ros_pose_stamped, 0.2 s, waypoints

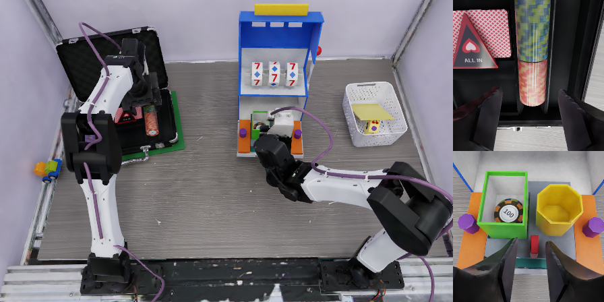R 348 -97 126, 94 -4 -34, -5 -100 -1, 30. L 488 276 89, 37 7 -93, 18 -98 0, 62. Camera -168 15 970, 49 1 -87, -1 -100 -2
right_pose: {position: {x: 0.3477, y: -0.0974, z: 0.1258}, orientation: {x: 0.818, y: -0.021, z: 0.574, w: 0.010}}
right_gripper: {position: 0.0300}
left_pose: {position: {x: 0.4882, y: 0.2763, z: 0.0885}, orientation: {x: -0.978, y: -0.091, z: -0.189, w: 0.018}}
left_gripper: {position: 0.0620}

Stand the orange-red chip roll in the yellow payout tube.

right_pose: {position: {x: 0.3283, y: -0.1041, z: 0.1258}, orientation: {x: 0.825, y: -0.025, z: 0.564, w: 0.028}}
right_gripper: {position: 0.0302}
left_pose: {position: {x: 0.4883, y: 0.2763, z: 0.0886}, orientation: {x: -0.978, y: -0.091, z: -0.189, w: 0.018}}
left_gripper: {position: 0.0617}
